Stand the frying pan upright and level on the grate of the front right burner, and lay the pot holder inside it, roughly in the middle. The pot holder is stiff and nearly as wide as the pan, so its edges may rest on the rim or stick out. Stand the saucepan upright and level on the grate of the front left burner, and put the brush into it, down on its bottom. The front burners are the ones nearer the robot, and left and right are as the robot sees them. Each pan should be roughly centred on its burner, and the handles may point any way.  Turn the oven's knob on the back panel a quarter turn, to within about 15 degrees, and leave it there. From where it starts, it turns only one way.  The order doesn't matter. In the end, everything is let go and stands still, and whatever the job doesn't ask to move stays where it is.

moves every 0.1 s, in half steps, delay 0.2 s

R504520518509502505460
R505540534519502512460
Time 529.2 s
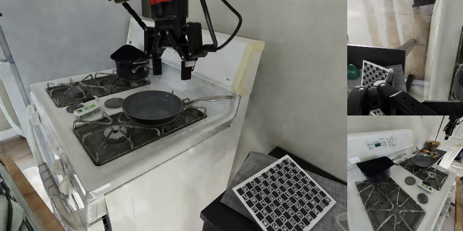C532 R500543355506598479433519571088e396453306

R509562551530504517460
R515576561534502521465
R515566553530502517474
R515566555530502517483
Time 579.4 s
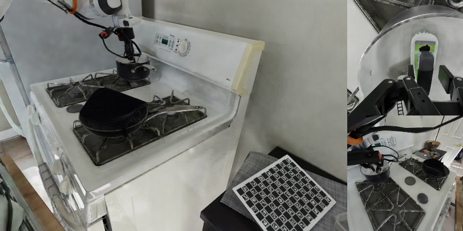C532 R453582495518598497488505599040e391502388

hold
hold
hold
hold
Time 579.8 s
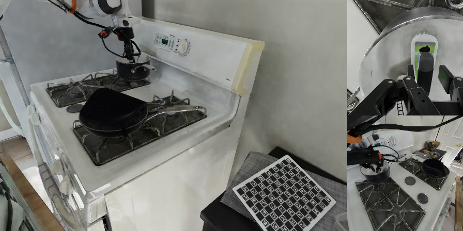C532 R453582494518598497488505599040e391501387

hold
R502472502
R502444502
R500412498
R497390492
R492402475498510504500
R488424461499520506500
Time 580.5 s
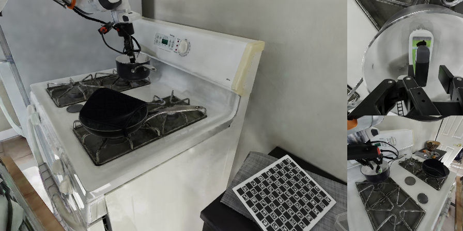C532 R453575495517598499488503599040e391499386

R485456443503532510500
R480482430503540512500
R473496424505542514500
R472502432509540513500
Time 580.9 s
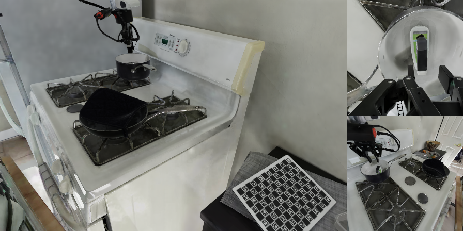C532 R452563492514599501498500600040e391492382

R475502442511534513500
R480502458509524509500
R485500465507520509500e475474472
R488498473507516507500e480480478
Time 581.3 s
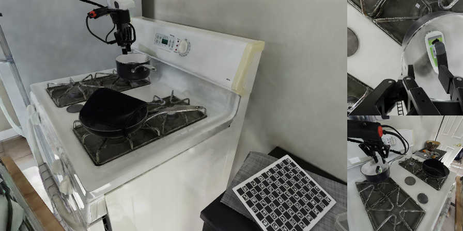C532 R449563482508600501517497598040e385485377

R492496481507516505500
R492496483506514503500
R493494485506514503500
R493492487506514503500
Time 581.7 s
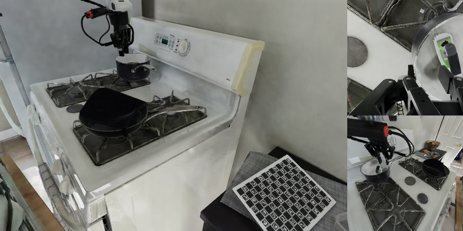C532 R447564478504600503526496597040e383481373

R493492489506512503500
R495492494506508501500
R498492500504506502500
R498490504
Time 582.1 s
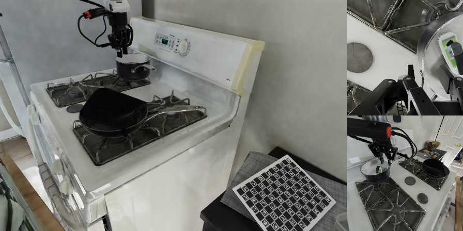C532 R446564475503600505532495595040e381479371

R501490508
R501490508
R501490508
R503490508
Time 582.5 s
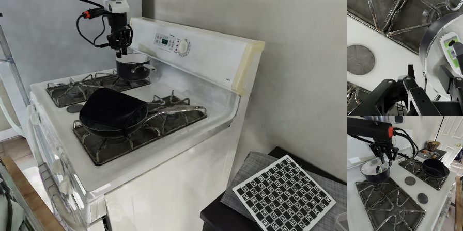C532 R445564474502600505534495594040e381478370

R503492508
R503496506
R500498504
R500498504
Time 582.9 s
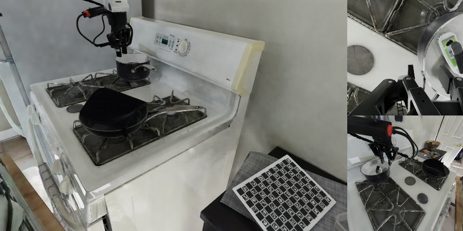C532 R445564474502600506534494594040e381478369

R500498504
hold
hold
hold
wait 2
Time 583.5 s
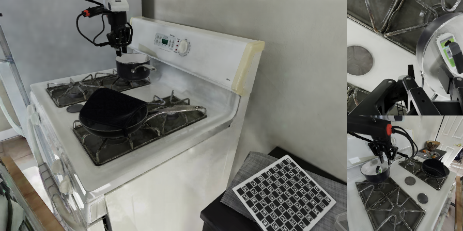C532 R445563475502600507534493594040e381478370

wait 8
R502524502
R502548504
R501566506
R501576508
R503576510
R503572508
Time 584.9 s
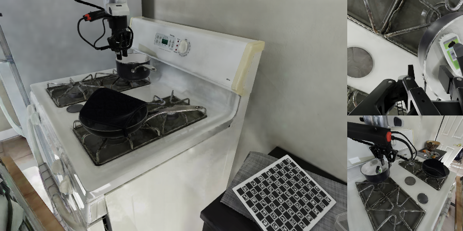C532 R445568475502600505535495594040e381481371

R502552504504496500500
R502530502504494500500
R500514500506494499500
R498504500506494501500
